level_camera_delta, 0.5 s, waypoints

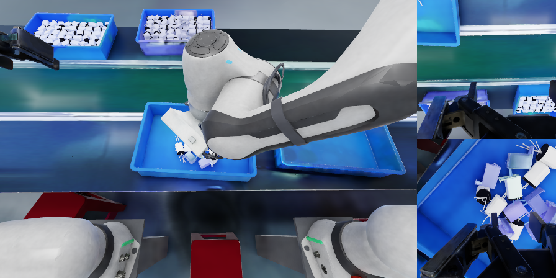R 8 521 275, 2 100 4, -71 -2 71, 43. L -351 269 305, -2 90 44, -100 -2 -2, 88. Camera 655, 2 89 46, 100 -2 0

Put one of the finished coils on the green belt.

R482550499495504503499
